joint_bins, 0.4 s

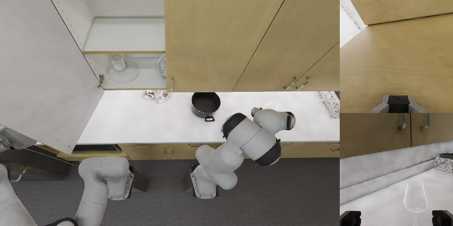R joints -53 -2 0 -141 139 146 -102, 362 -720 273, 82 -46 -35, -52 -85 -10, 78. L joints 1 -69 57 -129 -26 80 40, 131 541 570, 56 -80 -22, 9 -21 97, 0. Camera -160 -46 1230, 48 -1 -88, -1 -100 1

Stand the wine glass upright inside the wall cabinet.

126 156 124 151 133 121 113 255 128 128 128 128 128 128 128 0
